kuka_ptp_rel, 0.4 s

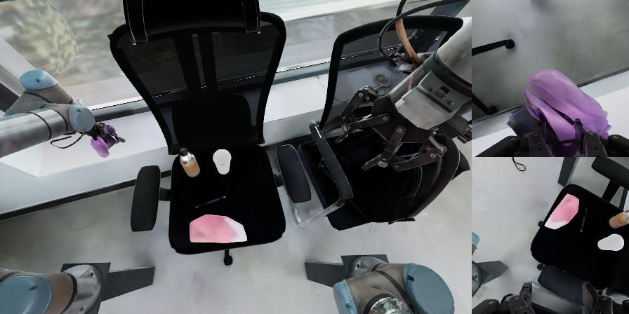R joints 102 -112 87 -66 -79 69, 258 -259 643, -2 17 -98, 83 56 8, 61. L joints 83 -70 106 -125 -90 -3, 575 561 246, 0 0 -100, 6 100 0, 36. Camera 88 -30 950, 47 -2 -88, -3 -100 0

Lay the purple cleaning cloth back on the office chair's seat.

R: GRIP(61.0)
L: PTP_REL {A1 -5.67, A2 -9.63, A3 4.68, A4 5.34, A5 -0.08, A6 -13.68}
L: GRIP(0.3)
